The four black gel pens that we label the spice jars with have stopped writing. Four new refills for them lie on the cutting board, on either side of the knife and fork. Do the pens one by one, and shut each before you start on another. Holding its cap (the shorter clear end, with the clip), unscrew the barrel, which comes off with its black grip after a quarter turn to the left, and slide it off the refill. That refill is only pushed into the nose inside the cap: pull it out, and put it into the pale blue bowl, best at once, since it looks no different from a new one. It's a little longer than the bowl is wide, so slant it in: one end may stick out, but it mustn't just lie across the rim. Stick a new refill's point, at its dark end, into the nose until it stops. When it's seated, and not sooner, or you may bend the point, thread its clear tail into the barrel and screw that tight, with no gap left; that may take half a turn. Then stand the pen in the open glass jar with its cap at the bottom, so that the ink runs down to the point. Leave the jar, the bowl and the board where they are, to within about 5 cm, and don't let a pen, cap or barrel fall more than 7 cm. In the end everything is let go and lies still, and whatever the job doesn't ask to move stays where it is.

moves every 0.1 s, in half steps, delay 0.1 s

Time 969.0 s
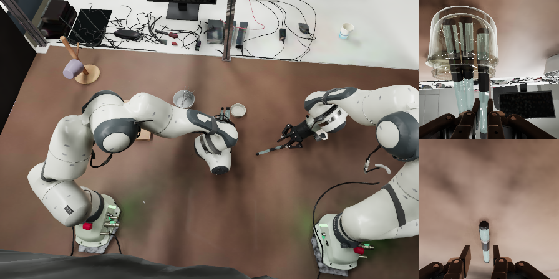C565 R593783377439577481530500404032e637634322 L520764411506537593400495508016e431655340

R493528496 L500502500500500500506
R495526502 L500496487
R496526503 L498490472
R498516504502500501468 L496484467494492499500
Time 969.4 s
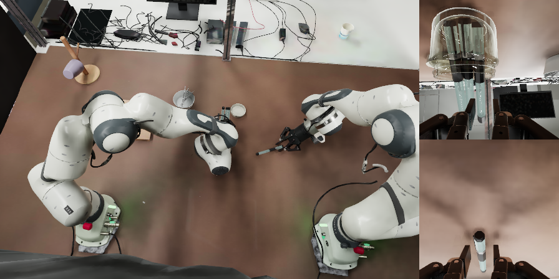C565 R592788376439577480531499405032e636637325 L520764410506537593400495508026e431655340

R497506505502500501468 L495484470487482500500
R497498505500500500471 L497484483479474501500
R497500501500502500480 L498486486478470500500
R497500501500500500486 L497488483476468499500
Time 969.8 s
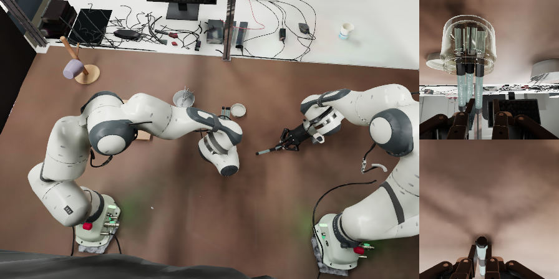C565 R592789376439577480531500405014e636638326 L519760404494547588400497495026e431653338

R497500501500500500487 L499490479477468497500
R495480502500500500487 L499488479476468495500
R493460501 L498488481476468495500
R474450498500504500490 L498492481477468493506
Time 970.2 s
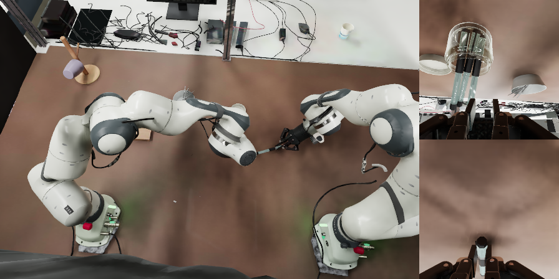C565 R592787376439577480530500405014e636637325 L518758400476561575404497472026e432655339

R458460495500508500490 L499492479477468493506
R445476495500510500490 L498492477478468491505
R443482498500510500490 L500488478479468489500
R445478499500510500490 L499490479479468488500
